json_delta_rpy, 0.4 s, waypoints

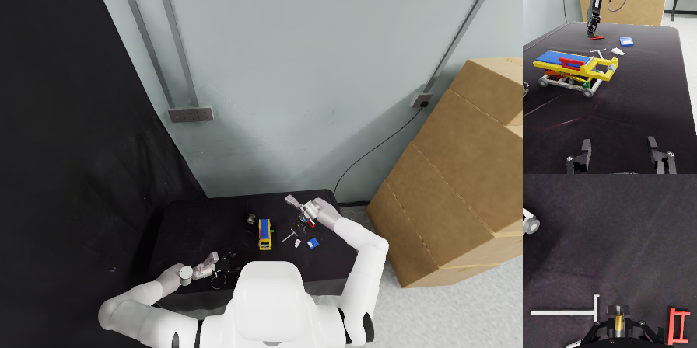R 542 -217 58, 25 16 -95, 57 -82 2, 10. L 341 153 60, 31 -89 -34, -94 -33 1, 70. Camera -58 14 1181, 67 -3 -74, -7 -100 -3

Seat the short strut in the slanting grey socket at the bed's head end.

{"right": {"position": {"x": -57.8, "y": 99.1, "z": 32.2}, "rotation": {"roll": 17.3, "pitch": -18.7, "yaw": -14.7}, "grip": 0.00}, "left": {"rotation": {"roll": 0.0, "pitch": 0.0, "yaw": 0.1}, "grip": 1.00}}
